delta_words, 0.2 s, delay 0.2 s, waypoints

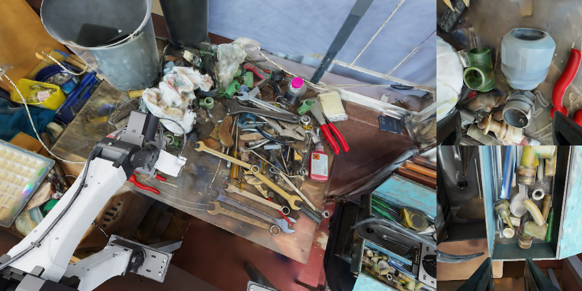R 575 728 -95, 4 100 -3, -44 -1 -90, 28. L -192 623 221, 1 94 34, -37 32 -87, 75. Camera 753, -1 93 37, 100 1 0

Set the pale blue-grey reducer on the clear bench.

R right 1 down 1 ccw 1 close 1 L right 1 up 12 near 10 tipnear 1 tipleft 1 open 1
